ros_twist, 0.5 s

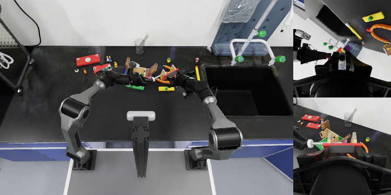R 388 -179 258, 73 44 -52, 51 -86 -1, 58. L 372 -48 228, 22 -88 -42, 71 44 -56, 13. Camera -199 -12 1038, 50 -2 -87, -1 -100 2

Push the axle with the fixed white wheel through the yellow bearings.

right_twist: {linear: {x: -0.001, y: 0.001, z: 0.000}, angular: {x: 0.01, y: 0.01, z: 0.00}}
right_gripper: {position: 0.017}
left_twist: {linear: {x: 0.027, y: -0.044, z: -0.003}, angular: {x: 0.00, y: 0.00, z: -0.01}}
left_gripper: {position: 0.000}
